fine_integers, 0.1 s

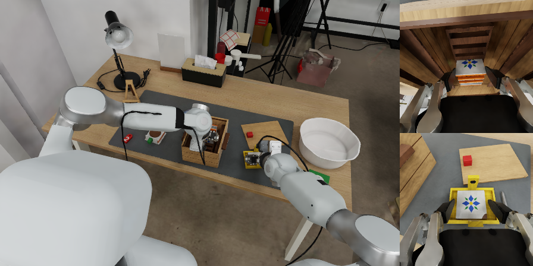R 655 -232 21, 62 21 -76, 32 -95 -1, 78. L 667 -4 62, 54 1 -84, -2 100 0, 66. Camera -74 -188 968, 63 18 -75, 28 -96 0
65474,-23247,2085,-28018,-4509,-10405,7785,66724,-407,6199,-206,25698,99,6597

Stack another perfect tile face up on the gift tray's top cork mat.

65363,-23411,1942,-28047,-4506,-10360,7772,66716,-407,6198,-218,25700,101,2474
